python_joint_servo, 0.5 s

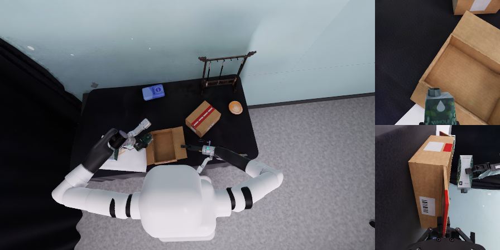R joints 25 50 -73 -93 -65 -19 -26, 318 -11 73, 26 95 -19, -3 20 98, 4. L joints -34 73 46 -119 -51 66 -24, 352 238 126, 20 -26 -94, -77 -63 1, 53. Camera 31 -42 1264, 34 -1 -94, -6 -100 -1
right.servo_j([0.432, 0.872, -1.266, -1.631, -1.129, -0.337, -0.456])
right.gripper.move(0.004)
left.servo_j([-0.598, 1.276, 0.799, -2.070, -0.893, 1.159, -0.413])
left.gripper.move(0.053)

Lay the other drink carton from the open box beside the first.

right.gripper.move(0.000)
left.servo_j([-0.173, 1.707, 0.730, -2.090, -1.862, 0.612, 0.394])
left.gripper.move(0.011)
